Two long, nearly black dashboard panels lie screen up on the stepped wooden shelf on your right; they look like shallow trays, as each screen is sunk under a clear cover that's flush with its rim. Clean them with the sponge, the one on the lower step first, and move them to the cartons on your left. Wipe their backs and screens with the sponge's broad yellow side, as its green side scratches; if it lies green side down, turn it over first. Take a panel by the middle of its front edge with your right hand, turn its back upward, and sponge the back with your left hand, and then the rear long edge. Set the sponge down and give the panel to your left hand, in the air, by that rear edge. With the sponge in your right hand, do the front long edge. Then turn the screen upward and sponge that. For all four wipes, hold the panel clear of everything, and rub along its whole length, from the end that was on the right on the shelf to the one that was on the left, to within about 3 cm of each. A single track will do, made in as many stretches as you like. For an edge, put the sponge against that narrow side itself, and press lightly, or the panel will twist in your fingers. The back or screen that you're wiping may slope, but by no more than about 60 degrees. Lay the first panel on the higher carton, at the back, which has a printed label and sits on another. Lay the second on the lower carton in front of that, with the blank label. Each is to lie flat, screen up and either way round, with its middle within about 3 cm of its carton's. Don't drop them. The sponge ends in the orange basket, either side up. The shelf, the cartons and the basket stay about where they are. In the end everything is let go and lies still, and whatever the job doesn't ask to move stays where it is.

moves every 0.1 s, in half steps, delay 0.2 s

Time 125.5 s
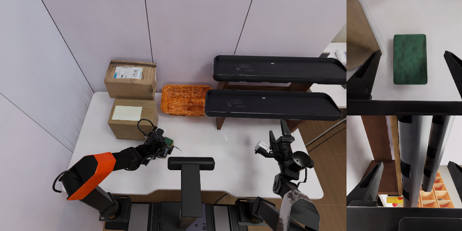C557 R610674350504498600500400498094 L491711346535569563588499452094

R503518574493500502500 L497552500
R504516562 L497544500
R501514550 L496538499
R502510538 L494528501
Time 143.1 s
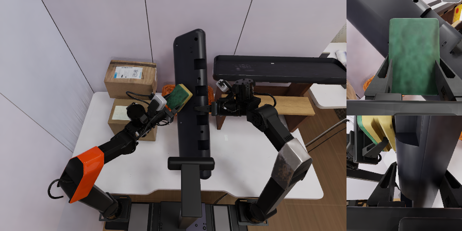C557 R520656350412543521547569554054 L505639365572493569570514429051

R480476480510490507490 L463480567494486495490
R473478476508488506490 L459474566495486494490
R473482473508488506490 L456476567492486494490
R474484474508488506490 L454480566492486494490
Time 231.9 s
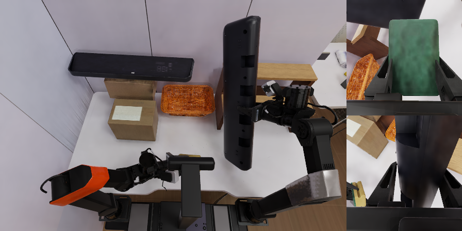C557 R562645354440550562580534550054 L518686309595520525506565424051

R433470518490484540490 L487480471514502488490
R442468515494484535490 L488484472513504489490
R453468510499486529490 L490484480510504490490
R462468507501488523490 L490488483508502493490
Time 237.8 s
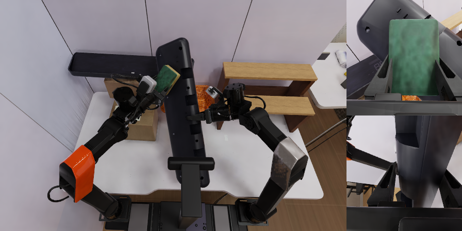C557 R514657345408537509534570563054 L492625374560496580579520442051

R479480477510490507490 L451474553493484490490
R481478476510490507490 L449474552494484491490
R481478476510490507490 L447474553495484489490
R482478477510488507490 L447474553494484488490
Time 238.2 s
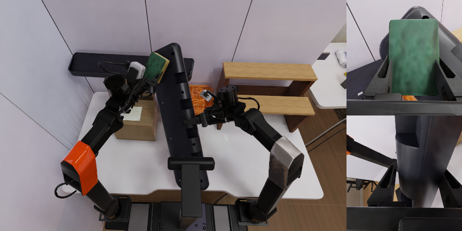C557 R510660342408539505533569564054 L484620382553495585585513448051

R482482477510488507490 L444478553494484488490
R482482477508490506490 L443480555495484489490
R482480477510490507490 L446486550494486491490
R484478481510490507490 L452488542494488491490
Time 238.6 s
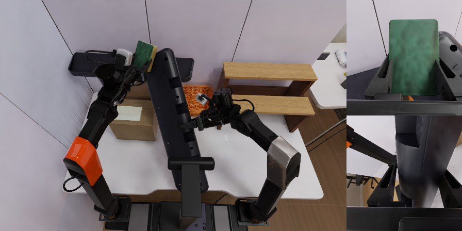C557 R507663339409542500532569565054 L472613391542493590591503458051

R488474486511492505490 L453482517496486485490
R490472490509496504490 L452474495500486480490
R500466497510500507490 L462476474498490479490
R504458501510502510490 L472476460498496479490
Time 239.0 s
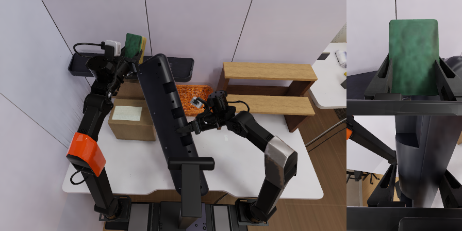C557 R505665337410544498532568566054 L465610395536492593593493464051

R522444511511506515490 L489496450492506477490
R536430519512510521490 L501512444485512477490
R552406523520516527490 L512528432478516472490
R560386519526518532490 L519534423473520466490
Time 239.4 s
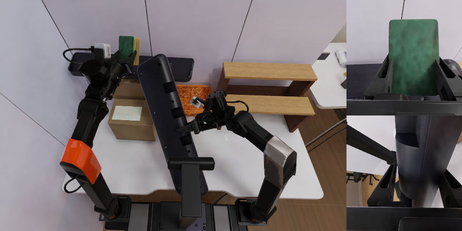C557 R506665340410543501534569564054 L463611388536494593590475463051

R561368508534514535490 L526546417470524463490
R563362499538512536490 L529548417471524462490
R563362492540512534490 L532554422468524462490
R564362487541512532490 L534556423467524464490
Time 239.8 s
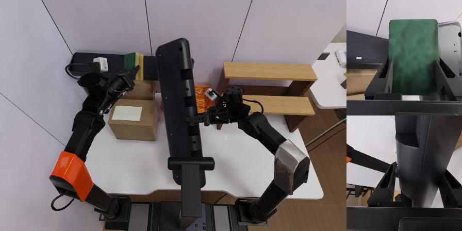C557 R516652346406530517533567566054 L468622375550503587573444460051

R561360480544510532490 L536560427467524464490
R562360476546510531490 L536562430467524464490
R561360470548510530490 L536566430464524464490
R562362466549510528490 L537566433463526466490
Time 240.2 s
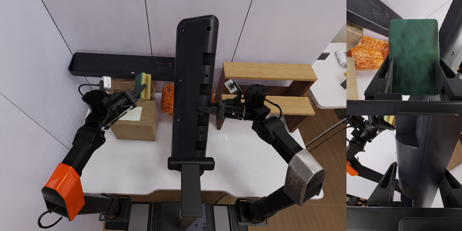C557 R527633348405508530528560575054 L477638361567509574544415470051

R562366463547510527490 L536564434464524468490
R561372460548512525490 L533562438464522471490
R552384459543510522490 L530554442469520475490
R546396457540508520490 L525546452474518478490
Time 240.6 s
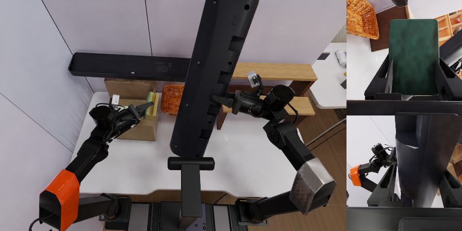C557 R535618347407490535526550582054 L483649351579510560522403488051

R541412458535508516490 L518536461477516483490
R538422461532508514490 L515530469482512487490
R530434462526506509490 L510518480487506491490
R523444465522506507490 L507512483492506494490
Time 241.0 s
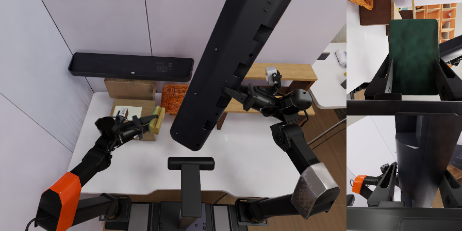C557 R540608346410478537525541588054 L487657343586509550508400503051

R516452465520504507490 L504502491
R515456466518504506490 L501500496
R515456466518504506490
R515458466516504505490
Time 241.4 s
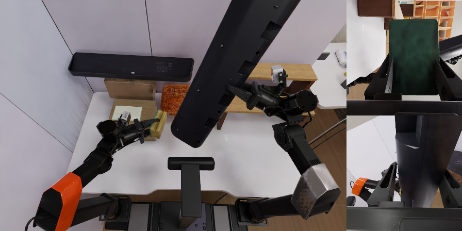C557 R541606346410476537526539588054 L488659342588508548506400506051

R515458466516504505490
R515458466516504505490
R515458466518504506490
R515458466518502506490
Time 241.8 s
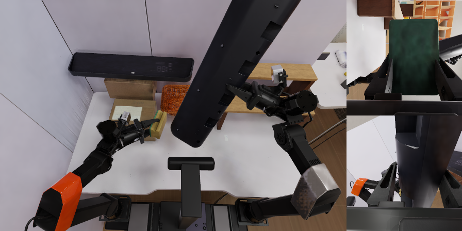C557 R541606346410476537526540588054 L488659341588508548506400506051

R515458466518504506490
R515458466518504503490
R514460468516504505490
R512460467516502505490
